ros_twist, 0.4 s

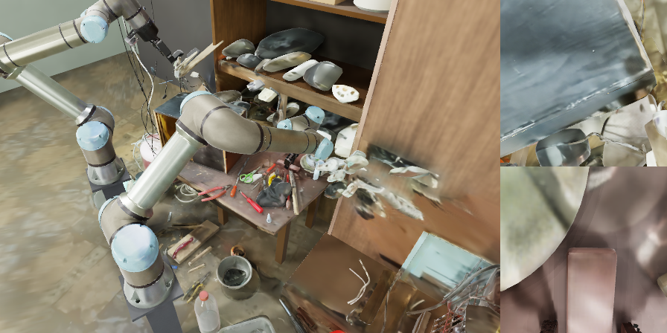R 731 -48 14, -12 24 -96, -90 -43 0, 39. L 377 370 437, 49 1 -87, -3 100 -1, 88. Camera 3 -892 947, 40 64 -65, 86 -52 1

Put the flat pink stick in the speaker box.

right_twist: {linear: {x: -0.005, y: -0.001, z: 0.003}, angular: {x: 0.00, y: 0.00, z: -0.03}}
right_gripper: {position: 0.000}
left_twist: {linear: {x: 0.000, y: 0.000, z: 0.000}, angular: {x: 0.00, y: 0.00, z: 0.00}}
left_gripper: {position: 0.088}
